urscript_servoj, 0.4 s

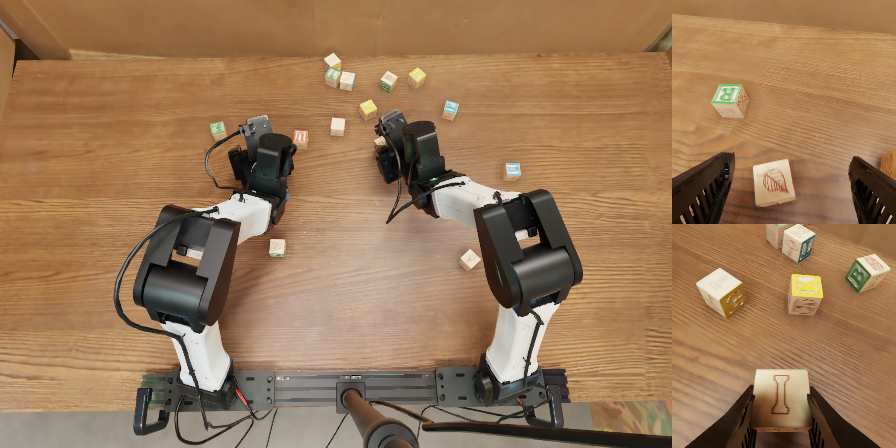R joints 17 118 62 16 -5 -10, 494 -77 44, 72 32 -62, 47 -88 9, 31. L joints -16 114 55 22 -30 -16, 487 195 64, 81 28 -52, 29 -96 -6, 71. Camera 26 37 893, 32 -1 -95, -1 -100 0
servoj([0.3003, 2.0541, 1.0837, 0.2725, -0.0832, -0.1742]) # right
rq_move(175) # right
servoj([-0.2802, 1.9826, 0.9528, 0.3872, -0.5300, -0.2757]) # left
rq_move(68) # left

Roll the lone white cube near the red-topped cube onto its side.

servoj([0.3315, 2.0615, 1.4767, -0.4559, 0.0298, -0.7460]) # right
rq_move(191) # right
servoj([-0.3193, 2.0564, 0.9566, 0.4424, -0.7597, -0.4846]) # left
rq_move(67) # left
